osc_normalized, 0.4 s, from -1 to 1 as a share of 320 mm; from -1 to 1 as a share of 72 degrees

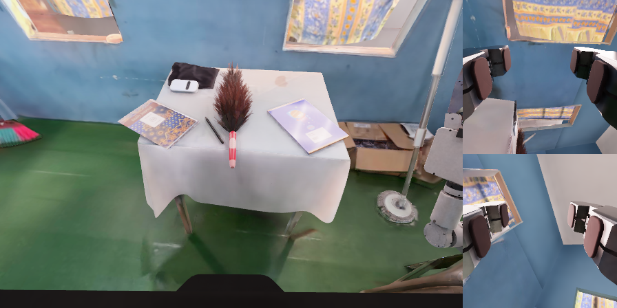R 506 -579 282, 49 -2 87, -84 -29 46, 101. L 654 834 108, 95 -25 17, -17 5 98, 102. Base. Head 0 50. Camera 62 -1 503, 65 0 -76, 1 -100 0

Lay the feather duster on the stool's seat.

[0.000, 0.000, 0.000, 0.000, 0.000, 0.000, -1.00, 0.000, 0.000, 0.000, 0.000, 0.000, 0.000, -1.00, 0.058, 0.022, 0.002, 0.000, 0.000]
